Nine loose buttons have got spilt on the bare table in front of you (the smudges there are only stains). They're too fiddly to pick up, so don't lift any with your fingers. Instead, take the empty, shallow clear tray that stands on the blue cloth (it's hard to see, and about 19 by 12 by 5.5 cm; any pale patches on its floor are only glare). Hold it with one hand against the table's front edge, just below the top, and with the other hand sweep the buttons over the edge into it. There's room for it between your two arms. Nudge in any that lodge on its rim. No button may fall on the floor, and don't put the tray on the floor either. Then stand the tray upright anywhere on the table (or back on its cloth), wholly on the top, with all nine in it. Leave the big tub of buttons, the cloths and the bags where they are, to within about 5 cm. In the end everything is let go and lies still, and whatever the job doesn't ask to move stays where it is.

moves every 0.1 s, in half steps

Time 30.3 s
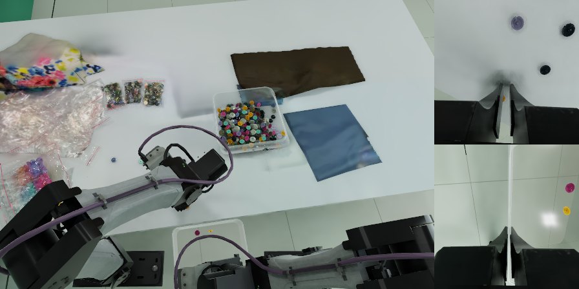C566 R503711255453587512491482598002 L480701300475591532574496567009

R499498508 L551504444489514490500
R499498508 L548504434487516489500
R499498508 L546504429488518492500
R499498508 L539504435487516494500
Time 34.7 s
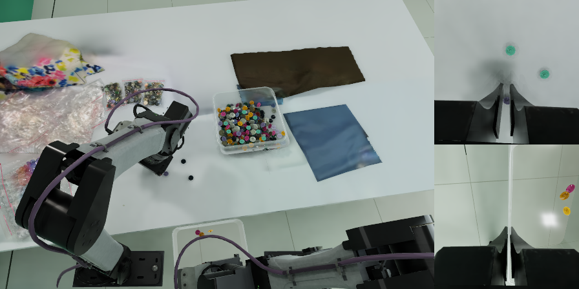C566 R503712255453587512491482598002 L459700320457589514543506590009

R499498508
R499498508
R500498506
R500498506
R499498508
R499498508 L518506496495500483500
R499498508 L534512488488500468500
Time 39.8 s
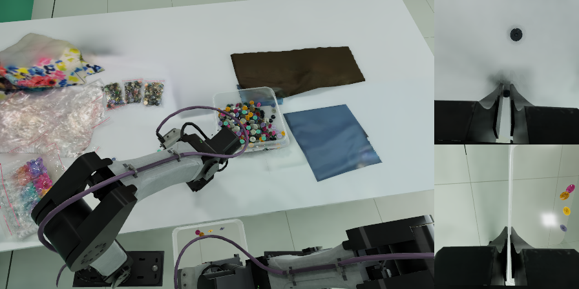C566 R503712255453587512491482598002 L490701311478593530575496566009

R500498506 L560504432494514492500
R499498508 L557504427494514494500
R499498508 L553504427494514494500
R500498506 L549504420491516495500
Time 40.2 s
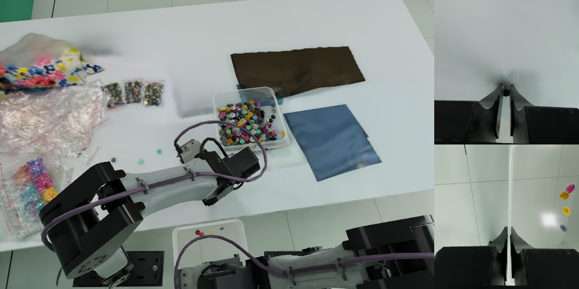C566 R503712255453587512491482598002 L498701303483593533581494558009

R500498506 L544504416491516495500
R499498508 L537504418491514497500
R500498506 L533504412491514497500
R500498506 L528504408490516499500
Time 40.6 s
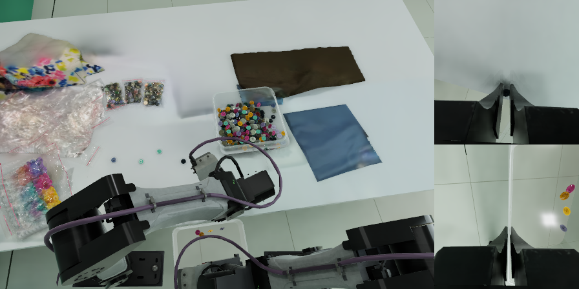C566 R503712255453587512491482598002 L507701292489593535588492547009

R499498508 L522504412489514500500
R499498508 L507482443491504501500
R500498506 L489458477490492503500
R500498506 L473450516492480504500
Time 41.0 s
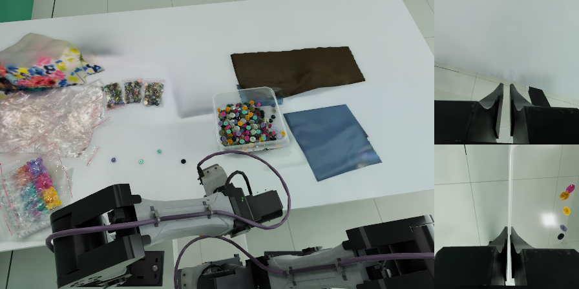C566 R503712255453587512491482598002 L508700286489593534590495542009

R499498508 L470444543496474501500
R500498506 L467446552496470499500
R500498506 L458456553498472499500
R500498506 L456464554498472499500
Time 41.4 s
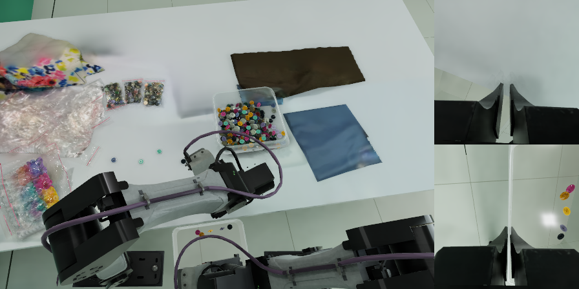C566 R503712255453587512491482598002 L502696296482593531582497557009

R500498506 L450468559500472500500
R499498508 L468470542500482500500
R499498508 L467470539500484500500
R500498506 L460472543502482501500
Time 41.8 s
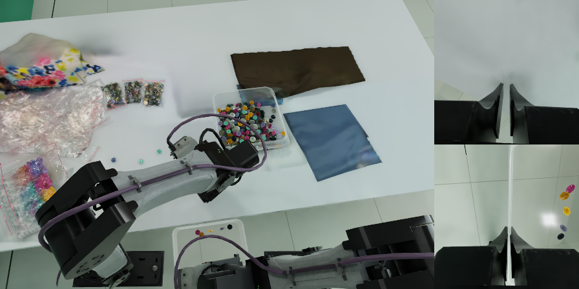C566 R503712255453587512491482598002 L495695305476593528574498568009

R500498506 L444474552501476503500
R500498506 L456474540501482503500
R499498508 L456474535499482502500
R499498508 L450476535499482502500
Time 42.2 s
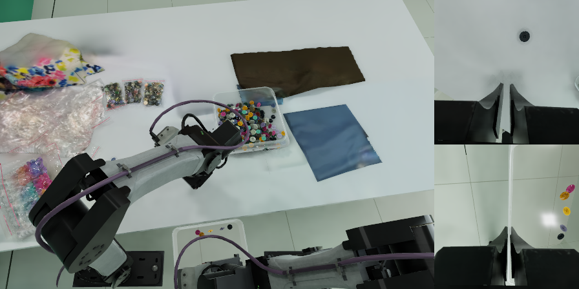C566 R503712255453587512491482598002 L486695312471593525564499577009

R500498506 L437478542499476504500
R500498506 L451480532499482504500
R500498506 L451480525499484504500
R500498506 L445482525498482506500
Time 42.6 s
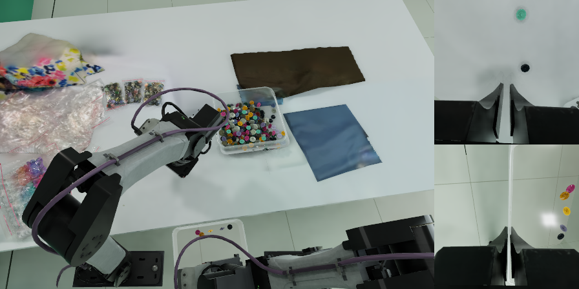C566 R503712255453587512491482598002 L476694319467592521554500584009

R500498506 L428482530496476505500
R500498506 L443482523496482505500
R499498508 L443484516496482505500
R499498508 L438488514496482505500
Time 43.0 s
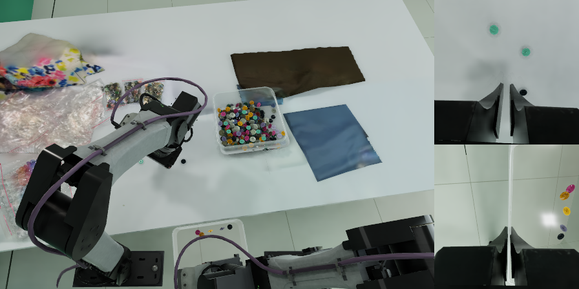C566 R503712255453587512491482598002 L467693323463591517543501590009

R500498506 L425488516494476506500
R500498506 L440488513494482504500
R500498506 L442488507494484504500
R499498508 L437486504494482504500
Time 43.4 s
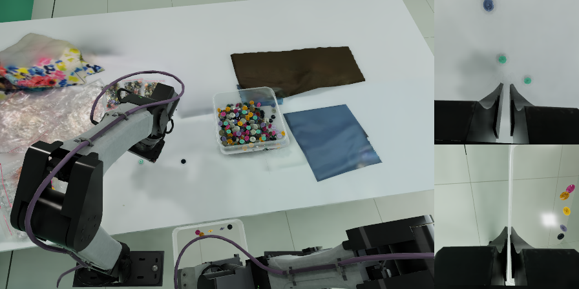C566 R503712255453587512491482598002 L454693326459591510530503595009

R500498506 L428486505494478504500
R500498506 L439486504494482504500
R499498508 L456496499494488504500
R499498508 L465506496494492504500
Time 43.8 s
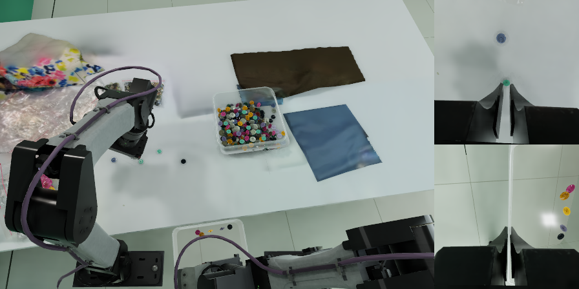C566 R503712255452587512491482598002 L444693327457590504519505598009

R499498508 L467510497495490502500
R500498506 L469512498495490502500
R500498506 L484516499
R500498506 L496518501
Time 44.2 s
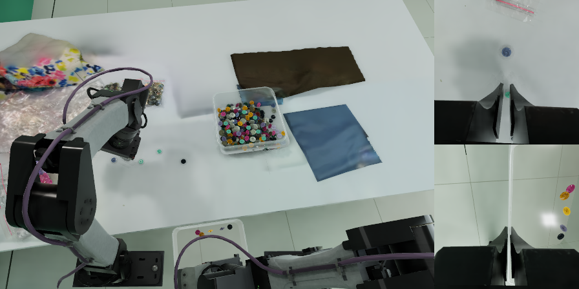C566 R503712255452587512491482598002 L439695327456590499514507599009

R500498506 L502518501
R500498506 L501520498
R499498508 L501522496
R499498508 L501522498
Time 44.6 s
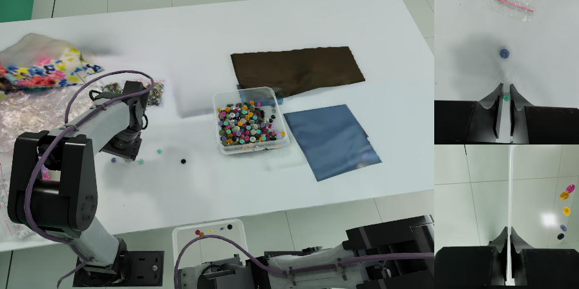C566 R503712255452587512491482598002 L439698327456590500514507599009

R500498506 L501518498
R500498506 L501512498
R499498508 L501506498
R500498506 L501504496
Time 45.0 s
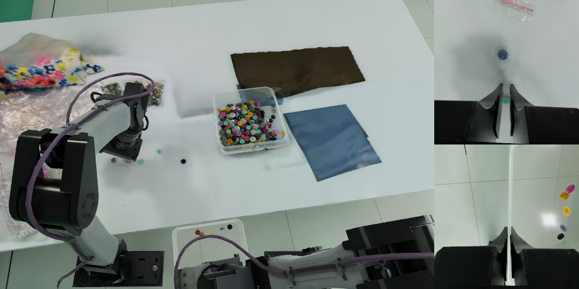C566 R503712255452587512491482598002 L439699327456590500514507599009

R500498506 L499504496
R500498506 L500504494
R500498506 L500504494
R499498508 L501502496
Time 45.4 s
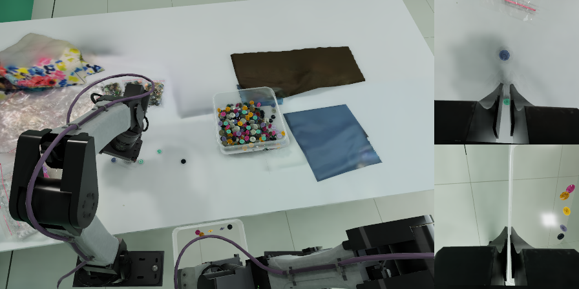C566 R503712255452587512491482598002 L439700327456590500514507599009

R499498508
R500498506
R500498506
R499498508
R499498508
R500498506
R500498506 L519504500500502483500
R499498508 L536510500499502468500
R500498506 L565510497499506468500
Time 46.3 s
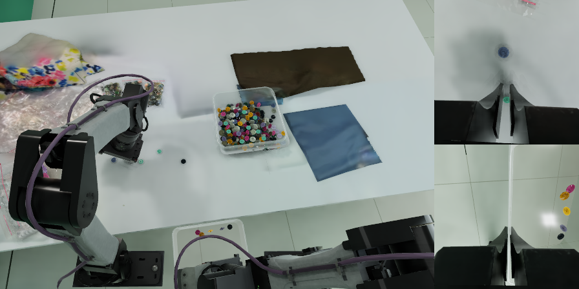C566 R503712255452587512491482598002 L441701327460592500515507599009

R500498506 L583506493500510477500
R499498508 L599502488500518483500
R499498508 L619502482500524483500
R500498506 L602502480499518485500
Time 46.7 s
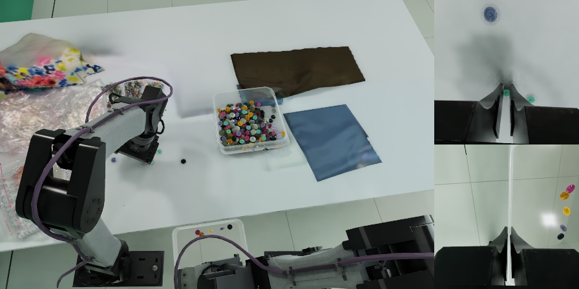C566 R503712255452587512491482598002 L451701326464593504526506596009

R500498506 L594502473498518487500
R500498506 L592502468498520489500
R500498506 L583502468497518490500
R499498508 L585502462497520490500
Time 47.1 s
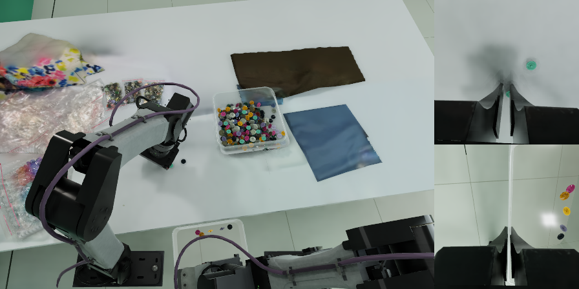C566 R503712255452587512491482598002 L465701324466594509540505592009

R499498508 L585502456496520492500
R500498506 L576502457496518492500
R500498506 L577502450496520492500
R500498506 L574502445496520494500
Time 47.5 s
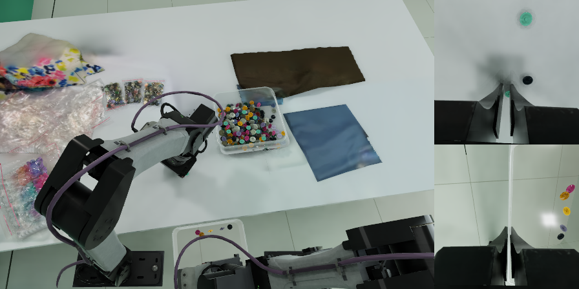C566 R503712255452587512491482598002 L478701318469594516554504584009

R499498508 L568502445494518494500
R499498508 L570502438494520494500
R499498508 L565502434494520494500
R500498506 L558502438493518495500
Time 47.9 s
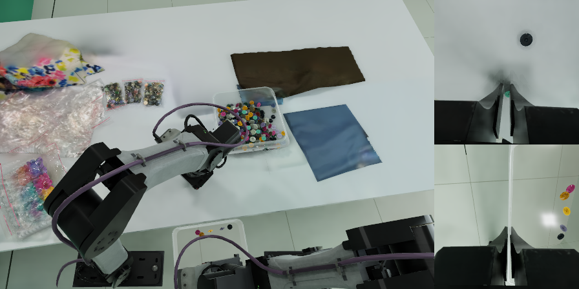C566 R503712255452587512491482598002 L487701312472594520565503576009

R500498506 L559502429493520495500
R500498506 L558502425493520495500
R500498506 L550502429491518497500
R499498508 L546502423491518497500
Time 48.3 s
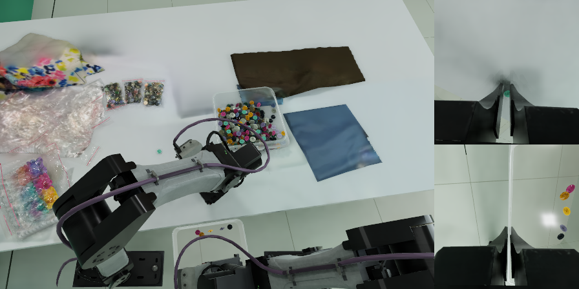C566 R503712255452587512491482598002 L497701303476594525576502565009

R499498508 L543502420491520497500
R500498506 L538502422492518499500
R500498506 L536502415492520499500
R499498508 L531502411492520499500
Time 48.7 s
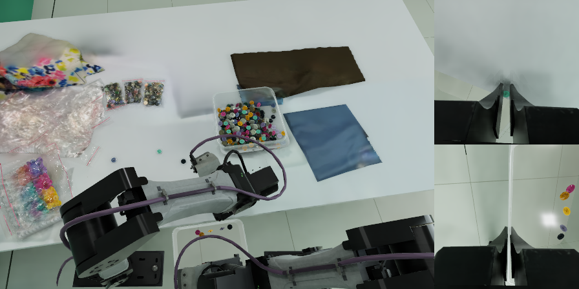C566 R503712255452587512491482598002 L506701292481594529585501552009

R499498508 L525502417491518501500
R499498508 L500500470499506504500
R500498506 L478496522510494508500
R500498506 L462494561518486510500
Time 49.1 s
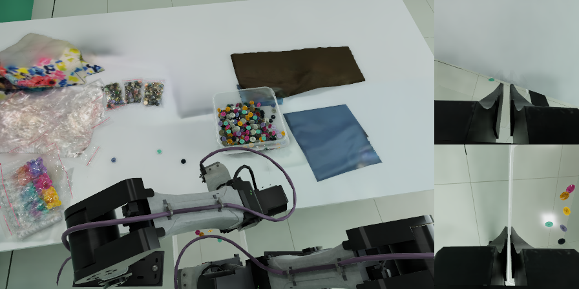C566 R503712255452587512491482598002 L508701288483593532589501546009

R499498508 L465494558518488510500
R500498506 L459492562518488510500
R500498506 L458492566518488510500
R499498508 L450490578518484510500
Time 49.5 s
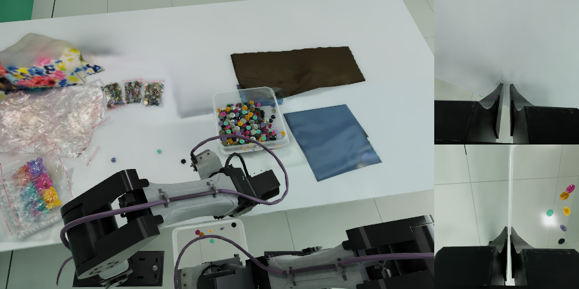C566 R503712255452587512491482598002 L503700296477590537585500552009

R499498508 L461490565514488509500
R500498506 L459490562516490510500
R500498506 L457488563516490510500
R499498508 L448488575518486510500
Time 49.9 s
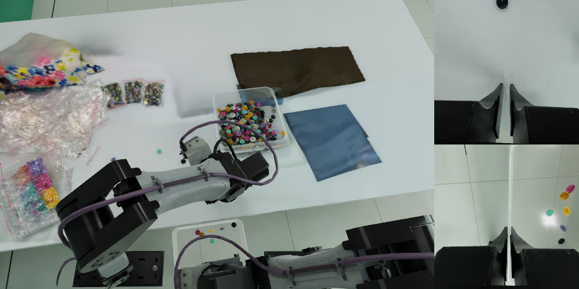C566 R503712255452587512491482598002 L496699306469586541581500559009

R499498508 L456488561514488509500
R499498508 L452490558510488508500
R500498506 L449492556508486507500
R500498506 L447494556507484505500
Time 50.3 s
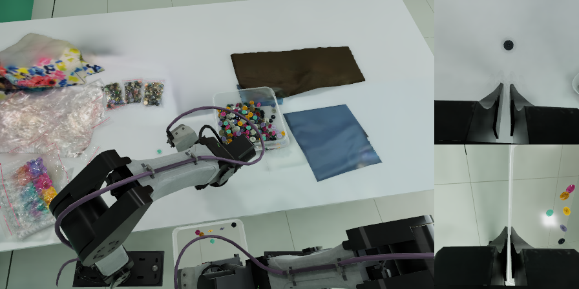C566 R503712255452587512491482598002 L488698316462582543575500566009

R500498506 L440496555505482504500
R499498508 L439496553504482501500
R499498508 L447498543502486501500
R500498506 L450502546500484494500
